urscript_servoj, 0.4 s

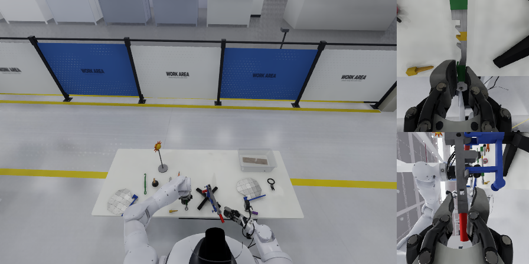R joints -100 -64 84 -101 20 -10 43, 370 -122 154, 59 80 -5, -2 -4 -100, 31. L joints 22 -63 -15 -73 12 45 -71, 458 137 63, 3 -6 -100, 7 -100 6, 13. Camera -101 44 1323, 70 2 -71, 3 -100 0
servoj([-1.7392, -1.1164, 1.4648, -1.7544, 0.3495, -0.1739, 0.7541]) # right
rq_move(188) # right
servoj([0.3919, -1.1052, -0.2537, -1.2663, 0.2132, 0.7840, -1.2360]) # left
rq_move(228) # left

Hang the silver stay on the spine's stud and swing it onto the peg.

servoj([-1.3929, -0.9099, 1.4847, -1.6137, 0.4248, -0.0103, 1.0278]) # right
servoj([0.4014, -0.9938, -0.4441, -1.5229, 0.1286, 0.7072, -1.1403]) # left
rq_move(255) # left
